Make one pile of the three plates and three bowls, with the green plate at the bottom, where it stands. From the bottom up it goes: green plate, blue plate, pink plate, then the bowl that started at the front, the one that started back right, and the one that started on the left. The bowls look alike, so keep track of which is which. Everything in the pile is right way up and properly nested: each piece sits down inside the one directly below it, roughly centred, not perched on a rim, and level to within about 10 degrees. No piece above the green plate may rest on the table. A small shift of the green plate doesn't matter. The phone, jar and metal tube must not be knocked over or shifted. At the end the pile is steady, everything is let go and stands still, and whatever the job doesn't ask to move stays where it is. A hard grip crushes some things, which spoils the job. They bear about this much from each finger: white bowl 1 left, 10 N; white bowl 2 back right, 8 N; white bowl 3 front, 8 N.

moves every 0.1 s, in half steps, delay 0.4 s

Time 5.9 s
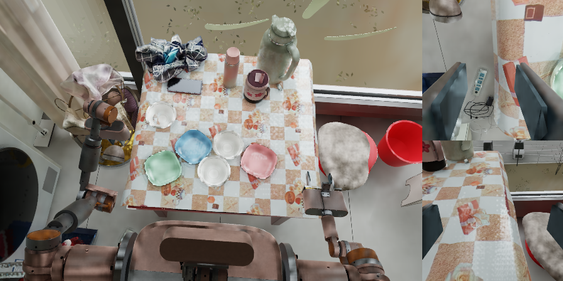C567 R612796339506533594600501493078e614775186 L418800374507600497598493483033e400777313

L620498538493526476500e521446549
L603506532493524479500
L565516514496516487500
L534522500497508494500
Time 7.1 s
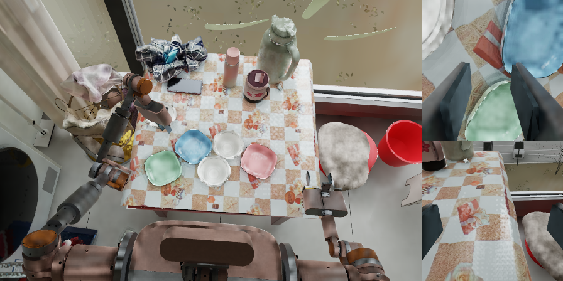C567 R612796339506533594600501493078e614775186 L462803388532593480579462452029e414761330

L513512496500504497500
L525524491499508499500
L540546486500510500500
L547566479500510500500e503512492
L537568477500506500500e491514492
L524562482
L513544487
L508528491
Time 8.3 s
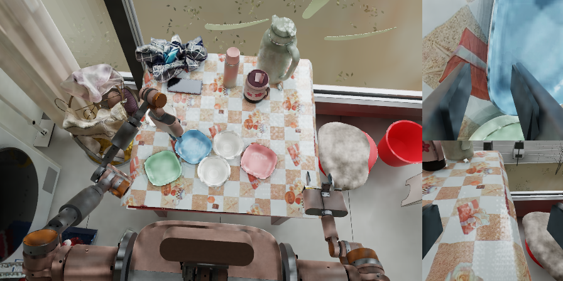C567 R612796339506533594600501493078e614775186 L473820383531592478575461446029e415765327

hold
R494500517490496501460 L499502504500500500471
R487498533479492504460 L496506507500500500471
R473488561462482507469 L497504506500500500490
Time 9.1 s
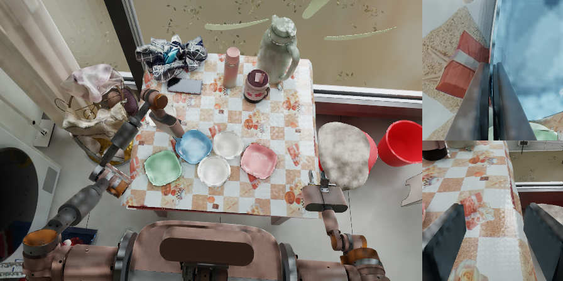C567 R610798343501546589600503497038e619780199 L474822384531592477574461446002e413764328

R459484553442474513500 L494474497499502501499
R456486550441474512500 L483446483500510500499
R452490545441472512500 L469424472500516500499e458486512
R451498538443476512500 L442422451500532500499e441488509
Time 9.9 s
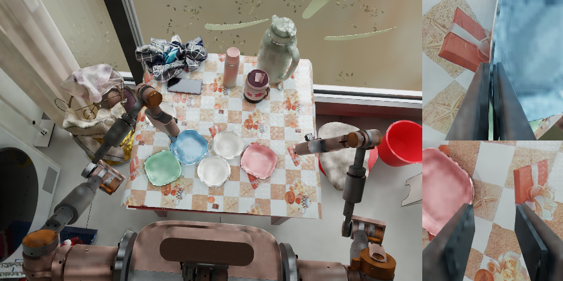C567 R594796364467593517593529521029e628780287 L468810379529592474569461439002e406762330

R496508499 L466508469500512500499
L484512485
L496504493
hold
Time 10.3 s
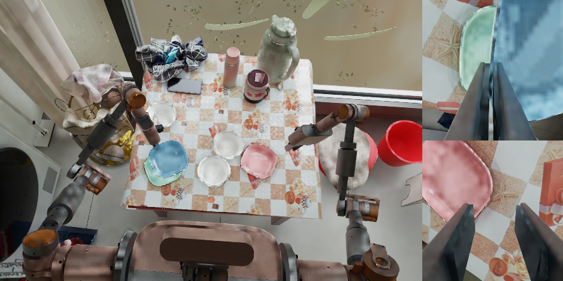C567 R587800366462592492589539522029e623772302 L453799366520592467548461421002e395761329

hold
hold
R490516504500496500500 L496514501
R482532507500492500500 L490530504500498500499
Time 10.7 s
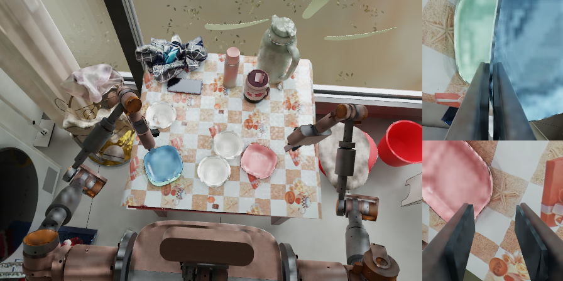C567 R587801366462592491589539522029e622772302 L449801363519592466545461420002e391763327

R469558506500490500500 L483550506501494501499
R462576504499490499500 L479566507501494501499
R466576497497494500500 L486564503
R472564492 L493554499
R483544492 L497536500
R489528494 L499522499
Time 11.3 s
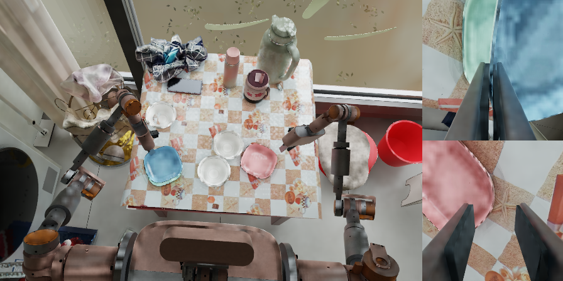C567 R583808368463592490588539528029e620773302 L448808364520592467546462420002e389765325

R494514497 L499510499
R497504497
hold
hold
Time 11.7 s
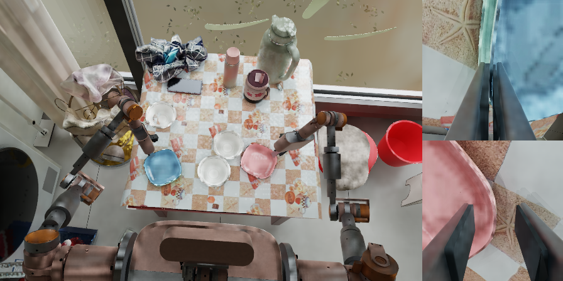C567 R578820367463592488587539529029e617776299 L446817364520592467547462421002e388767322

hold
R500504500500500500471 L500500500500500500516
R497506500500500500471 L500498500500500500516
R497504500500500500490 L499488504500500500507
L496478507
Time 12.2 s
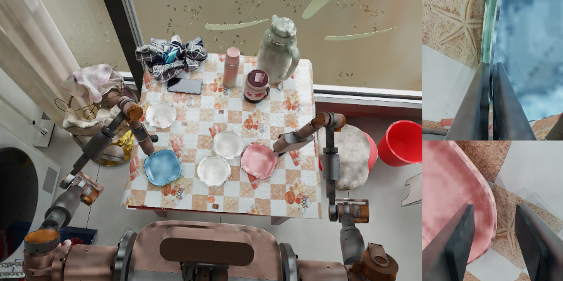C567 R578821367463592488587539529029e617777299 L446818365520592467547462421002e388767322

L487458521
L482440533
R500488500 L466428560501500501511
R500472500 L454426581500500500511
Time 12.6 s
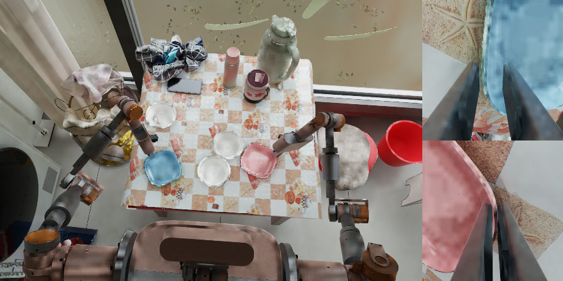C567 R577821367462592489587539530003e617777298 L446817365519592467547462421017e388766323

R500436500500504500498 L448432592
R497406500 L448440589
R479396499503506500498 L461458565
R462400496503510500498 L475472543
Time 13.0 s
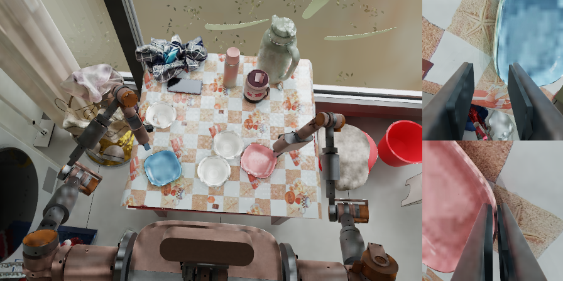C567 R577820367463592488587539529003e617776299 L441805373519592467546462420026e388759329

R433428490501512501498 L492488520
R412454486501516501498 L499496507
R383480479501520501498
R366494474501522501498
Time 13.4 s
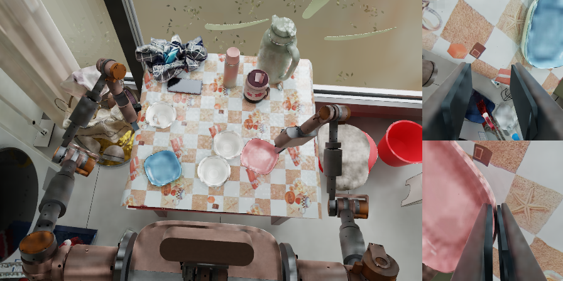C567 R575803366463592489589539524003e614774303 L431795389519593467547462421028e388745339

R358500472503520503498
R358500472503522503498
R357500471501522501498
R356500470501522501498e432502481
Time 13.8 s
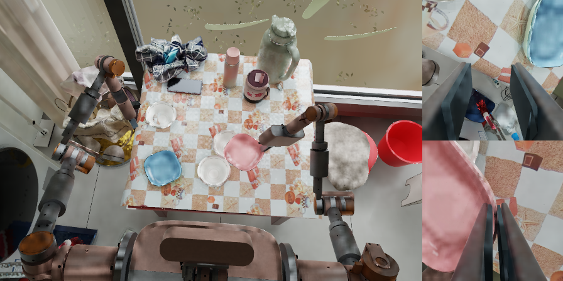C567 R556794363461592495591539511003e602775303 L430794390519592467548462421028e389742340

R357498471501522501498e442498485
R361500470503520500498
R358500470501520501498
R357500468501522501498e452480506
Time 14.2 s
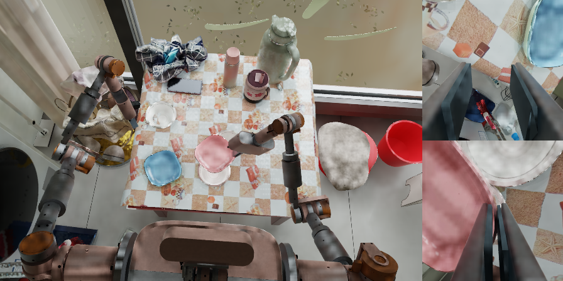C567 R527795358460592503591540494003e583778297 L430794390519592467548462421028e389742340

R363504471500520500498e493468544
R375512475503516497498
R412516483503510497498
R446518489
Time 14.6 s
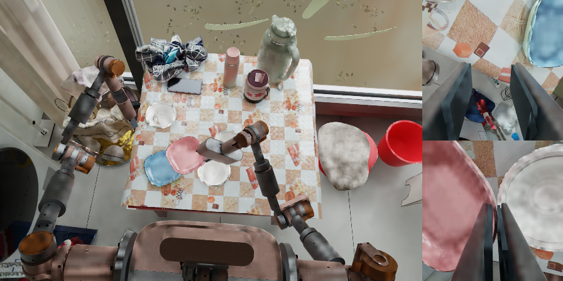C567 R499795352460591511588541477003e571776295 L430794390519592467548462421028e389742340

R476510496
R496502501
hold
hold
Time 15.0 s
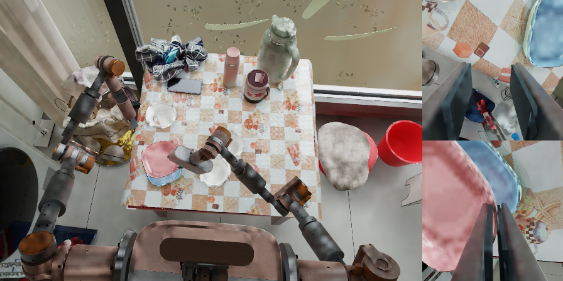C567 R476797347462591515585541468003e569769304 L430794390519592467548462421028e389742340

hold
R501516499500500503498
R506532497
R511556494497500503498
R510570493497498503498e538524490
R508568494e535516496
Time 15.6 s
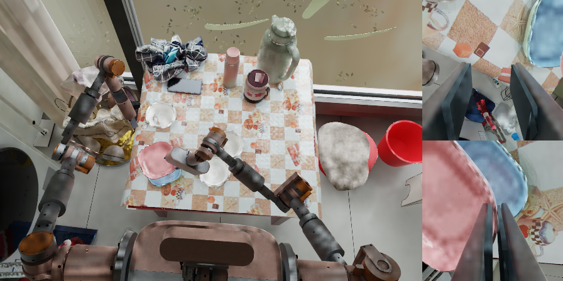C567 R474798347462591515585541468003e571767306 L430794390519592467548462421028e389742340

R507558499
R504538499
R501524499
R499510499
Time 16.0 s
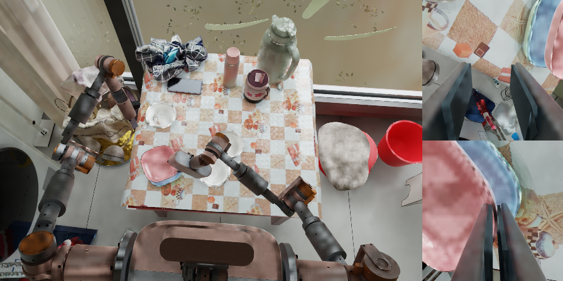C567 R475809346460590514585543469003e575771303 L430794390519592467548462421028e389742340

hold
Re509498506
Re509498506
hold
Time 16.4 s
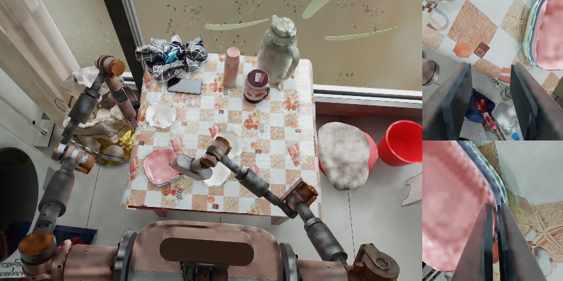C567 R476816346459590514585543468003e577773302 L430794390519592467548462421028e389742340

hold
hold
hold
R501500499500500500515 L517500491499498499500
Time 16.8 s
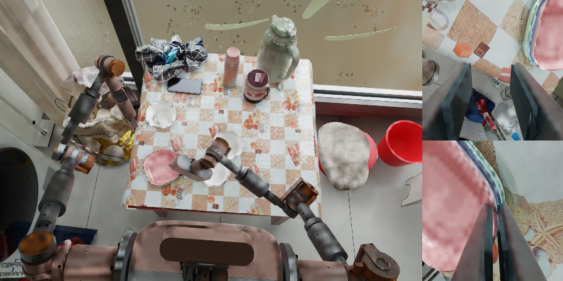C567 R476817345460591514585542469003e578773303 L430794390519592467548462421028e389742340

R503498500500500500515 L534502486497494497500
R506488500500500500506 L569506473494490494500
R508478497 L597510461491486492500
R528460497500500503500 L614510453489484489500
R545444500 L617510453489484489500
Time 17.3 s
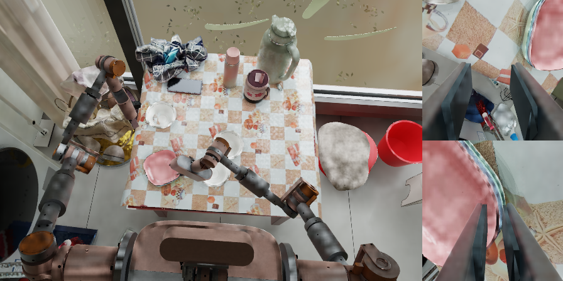C567 R476816345460591514585543468014e578773303 L432794390520592467549461422028e390743340

R581450515503500506511e578500518 L619512451489484489500
R608460528506498508511e605506511 L619510451489484489500
R627478539506500508500 L617512450489484489500
R630486545504502510500 L617512453490482487500
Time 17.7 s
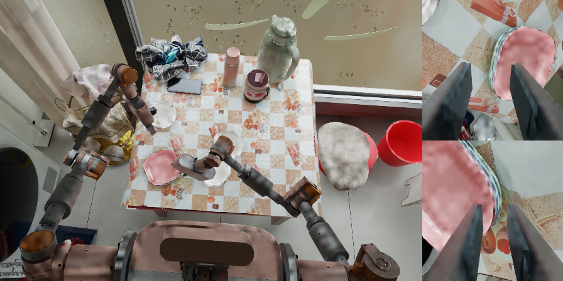C567 R480811345459590514585543469017e582773304 L451796382529589463555454431028e397750337

R632490543501500510500 L604516454490484490500
R632490543503500511500 L593520457490488490500
R632488543504502510500e597510459 L562524469493492493500
R632490543504502510500e587506454 L532524479497496497500e493512490
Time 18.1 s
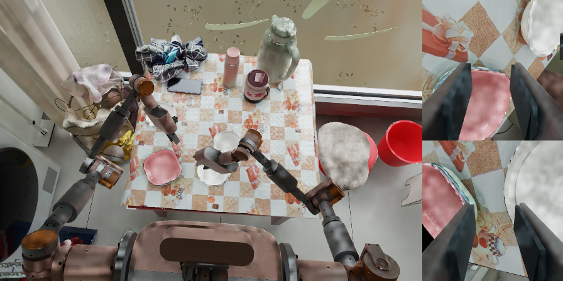C567 R501803351453587516582549471028e601774305 L475798372540583461560444443028e408758332

R629490543503502511500 L513514490e479500502
R630490542503502511500 L501506496
R605498536501502510500
R578508532501504507500
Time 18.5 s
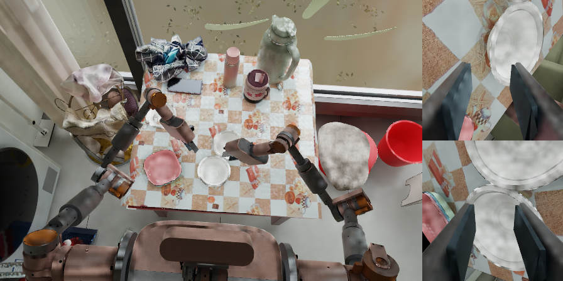C567 R527801359447583518579556474028e622775299 L492802365548578460561437451028e415765327

R534516520 Le482492507
R501522510500500503500 Le477490509
R492514503
R497506500
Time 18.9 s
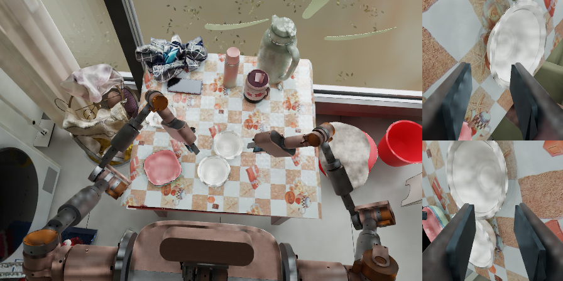C567 R550799368441578520574562476028e636775292 L492804364548578460561438451028e412765328

hold
hold
L507514493
L514528486
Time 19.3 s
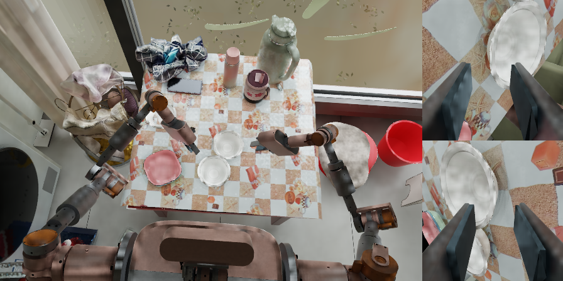C567 R552802370440577521573564475028e638775290 L492804364548578460561438451028e410764328

L530548473
L539564463
L538562464e501520482
L532552470e497512489
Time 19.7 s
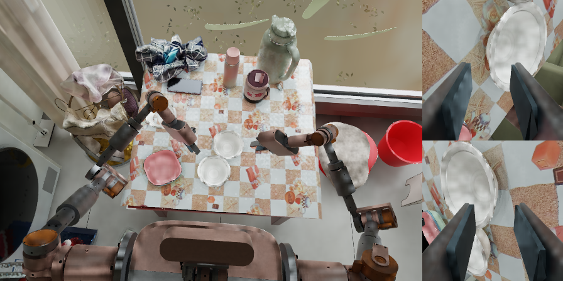C567 R552802370440577521573564475028e638775290 L493805364549578461561438451028e411764328

L520534480
L511522489
L506510494
L503504497
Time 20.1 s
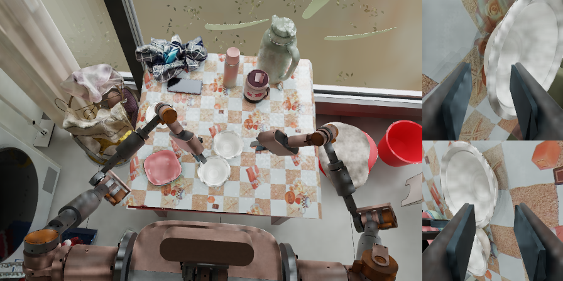C567 R552802370440577521573564475028e638775290 L500816358549578461561438451028e413768324

hold
hold
L499502499499500499480
L500504497499500499480
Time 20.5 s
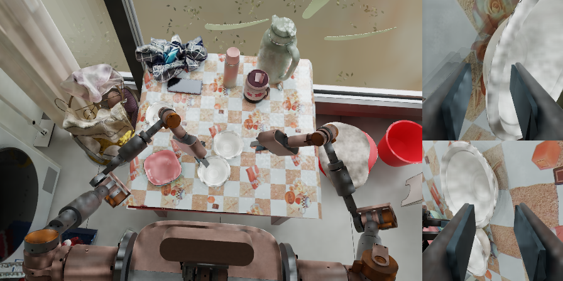C567 R552802370440577521573564475028e638775290 L502820356548578461561438451028e413769323

L499504499500498500494
L500502500e484494507
Le487492510
hold
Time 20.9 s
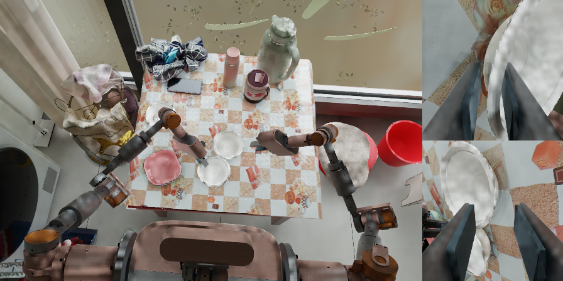C567 R552802370440577521573564476028e638775290 L502820356548578461561438451012e413769323

L494486500
L492472500
L467450502
L445432504501496501500
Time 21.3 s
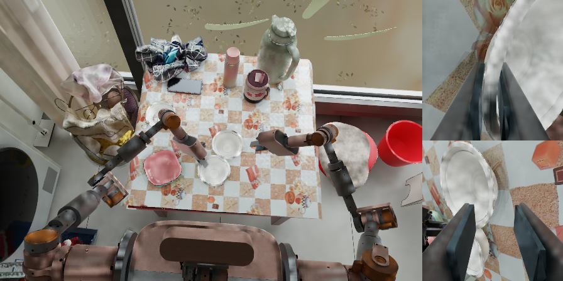C567 R552802370440577521573564476028e638775290 L502821355549578461561437452008e411769324

L411432507503492503500
L387438509503492503500
L373448509503490503500
L370454509503490503500
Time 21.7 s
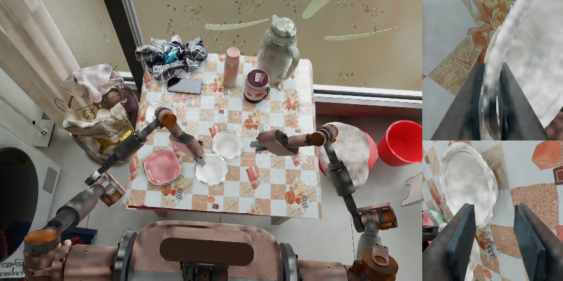C567 R552802370440577521573564476028e638775290 L498814355548578461562438452008e407768324

L374466508503490503500
L381474509500490503500
L417494505500494503500
L446508503
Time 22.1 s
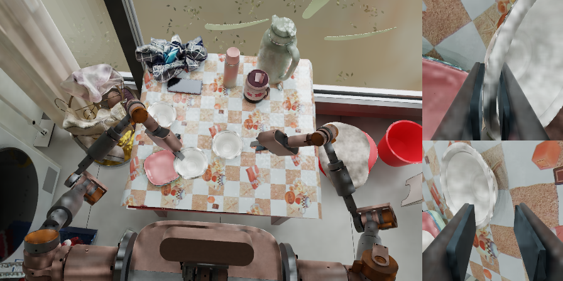C567 R552802370440577521573564476028e638775290 L476802357549580465566440455008e390767323

L479508499
L493504499e497504494
hold
hold
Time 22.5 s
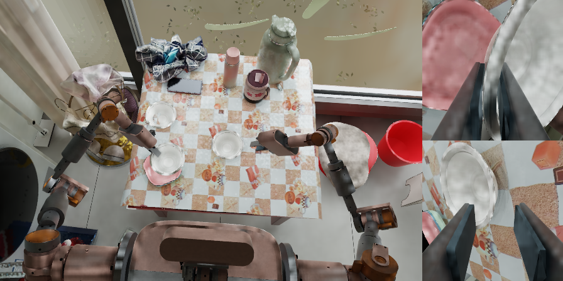C567 R552802370440577521573564476028e638775290 L455798359550581469570442459008e375765319

hold
hold
R487514501 L494512497
R477528503 L486526497
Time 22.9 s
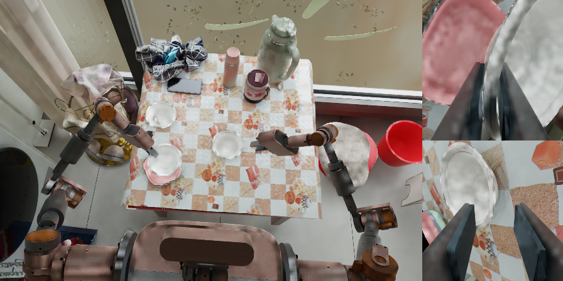C567 R552802370440577521573564476028e637775290 L453799359549581469570441459008e374766317

R459552504 L477546494
R446568509 L472562494
R448566510 L480562494
R456556510 L492554497
R470538507 L499534499
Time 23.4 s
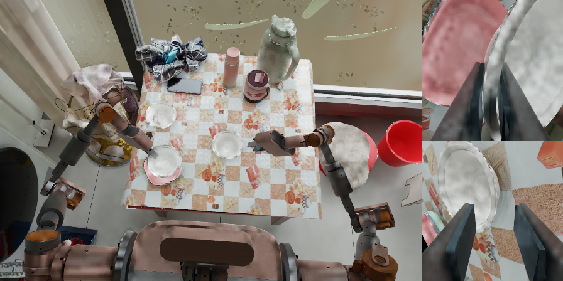C567 R549806371440577521573564476028e635776290 L452802358550581469569441458008e373767316

R482524504 L499522499
R492510503 L500510500
R497502500
hold
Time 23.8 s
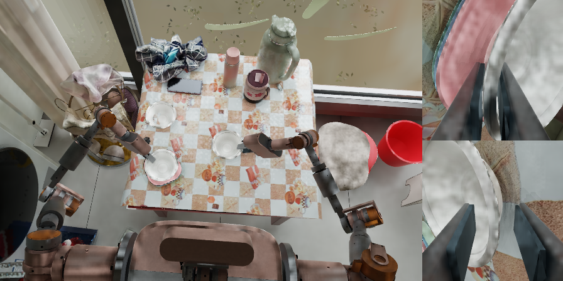C567 R539818373440577521573564476028e628779290 L448813358550581469569441458008e371770312

hold
R500502500500502500480 L503498497500500500509
R500504500500502500480 L504494496500500500509
R500504500500500500494 L499486501
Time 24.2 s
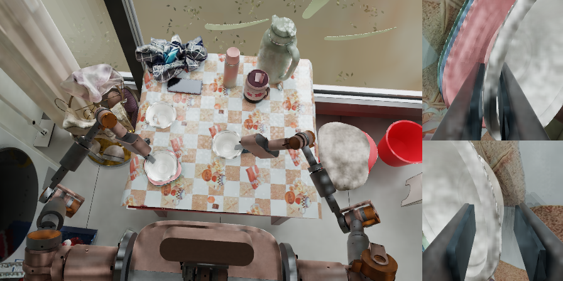C567 R538820373440577521573564476028e626780290 L448815358550581469570441459008e371770311

L490480507
L475464523500496500500
L462450538500492500500
R496488499 L452452574500474497511
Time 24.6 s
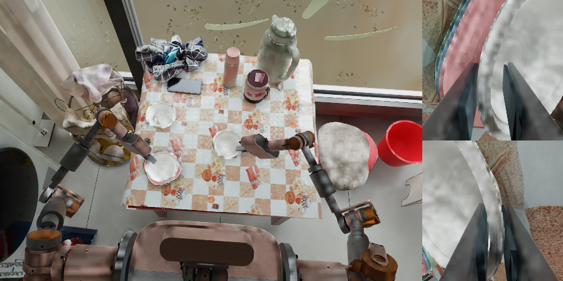C567 R538820373440577521573564475008e626780290 L448815358550581469570441459017e371770311

R492474497 L448462603500460497511
R469450489500502500500 L445474620500452497500
R448432485499504499500 L448480626501448496500
R414428474500506497500 L448484626501446496500e510490516
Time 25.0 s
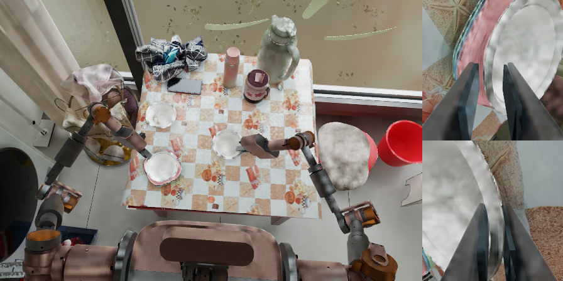C567 R538820373440577521573564475008e626780291 L443808363552581471571441462021e369766314

R392436467500508497500 L450484625501448496500e517490520
R378444458501506499500 L465492606500454497500
R377450457501508496500e398502517 L476500589500460497500
R375452455500508497500e390498517 L496512550500476497500
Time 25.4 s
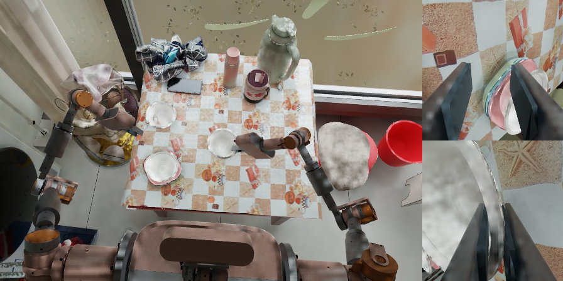C567 R530811370441578522572563471008e622779294 L432803387560579490579439489028e368762317

R373452455499508499500 L511520520500488497500
R375454458500508497500 L511514506
R374452457500508497500 L504506501
R378464458500506497500
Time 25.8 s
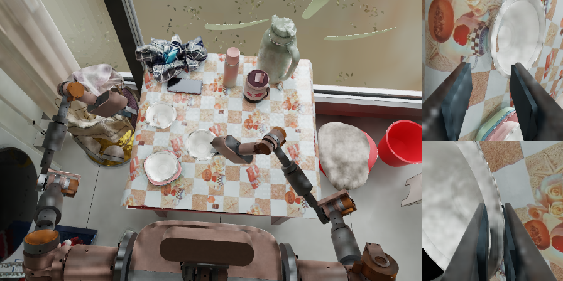C567 R507800363445579525571561465008e605778299 L426802407561578510577438513028e370761320

R381474458500506497500
R415494469e442468516
R445506479e476476518
R480510494
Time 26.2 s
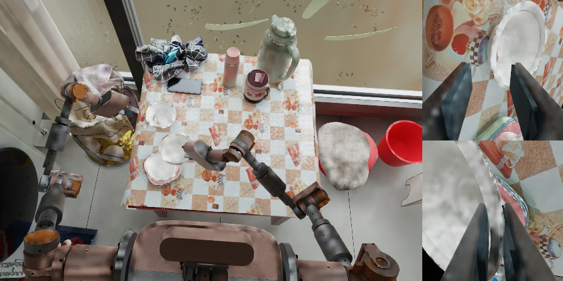C567 R482791354448581528569559459008e584775302 L427804409562578512576437515028e372762320

R494504497
hold
hold
R500514497 L511512500
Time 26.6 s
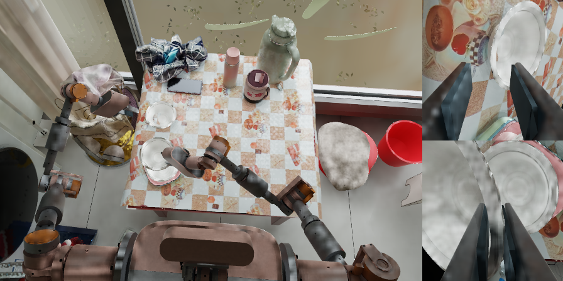C567 R467790349450581529569558457008e573770304 L427804409562578512576437515028e372762320

R500530492 L521524501
R500552486499502499500 L540546503
R500568483e518516490 L552564504
R501564487e520514494 L552560504
R504556496 L542550505
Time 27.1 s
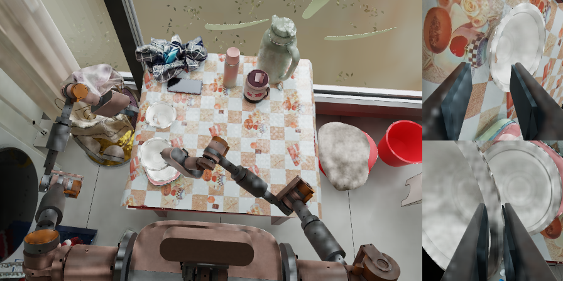C567 R466792348449581529569558458008e573770304 L428805409562577513576437516028e373763320

R501538499 L527534504
R501526499 L517522500
R500510500 L508510500
L503504500
